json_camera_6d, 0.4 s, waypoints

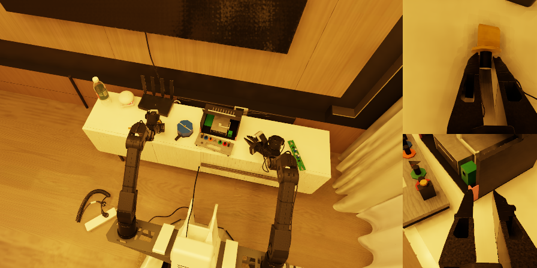R 249 26 1401, -61 -47 64, 77 -54 34, 15. L -254 -56 1543, 7 -26 96, 100 4 -6, 9. Camera 1320, 1 -51 -86
{"right": {"position": [0.249, 0.026, 1.401], "rotation": [-0.187, -0.698, -0.691, 0.771, -0.540, 0.336], "gripper": 0.015}, "left": {"position": [-0.254, -0.056, 1.543], "rotation": [0.020, -0.964, -0.266, 0.998, 0.037, -0.058], "gripper": 0.009}}

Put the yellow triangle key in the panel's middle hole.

{"right": {"position": [0.249, 0.026, 1.401], "rotation": [-0.187, -0.698, -0.691, 0.771, -0.540, 0.337], "gripper": 0.015}, "left": {"position": [-0.253, -0.058, 1.532], "rotation": [0.083, -0.959, -0.271, 0.994, 0.099, -0.044], "gripper": 0.000}}
